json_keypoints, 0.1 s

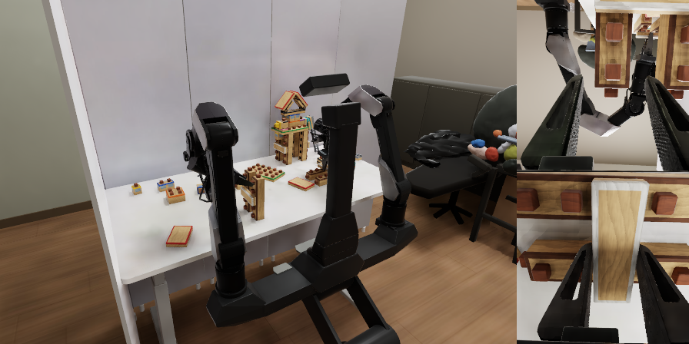R 328 -298 58, 14 0 -99, 1 -100 0, 31. L 200 172 156, -5 -86 -51, 100 -5 -2, 51. Camera -638 602 613, 79 -45 -41, -49 -87 0
{"right": {"points": [311.2, -297.8, 177.1, 328.2, -272.6, 58.2, 328.5, -323.8, 58.5]}, "left": {"points": [206.5, 274.7, 217.7, 235.7, 169.9, 155.9, 165.1, 173.4, 157.0]}}

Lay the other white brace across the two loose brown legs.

{"right": {"points": [310.0, -300.6, 178.2, 326.9, -290.1, 59.4, 326.8, -310.1, 59.4]}, "left": {"points": [206.5, 274.7, 217.7, 236.1, 169.9, 155.8, 164.7, 173.4, 157.0]}}
